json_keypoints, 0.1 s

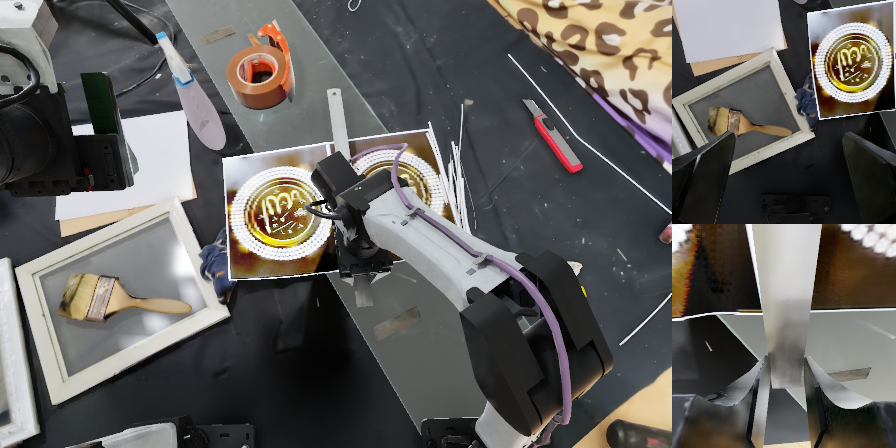R 263 -47 42, 3 1 -100, 9 -100 -1, 27. L 309 257 366, 65 2 -76, 2 -100 -1, 87. Camera 77 2 762, 37 -1 -93, -3 -100 0
{"right": {"points": [258.7, -48.5, 161.7, 260.6, -23.7, 42.0, 264.9, -70.5, 41.6]}, "left": {"points": [231.5, 254.8, 457.0, 310.3, 203.9, 364.9, 308.2, 310.9, 366.2]}}

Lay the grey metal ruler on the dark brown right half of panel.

{"right": {"points": [256.2, -96.2, 177.1, 260.0, -85.7, 57.2, 262.6, -105.5, 57.2]}, "left": {"points": [231.6, 254.8, 457.0, 310.3, 203.9, 364.9, 308.2, 310.9, 366.2]}}
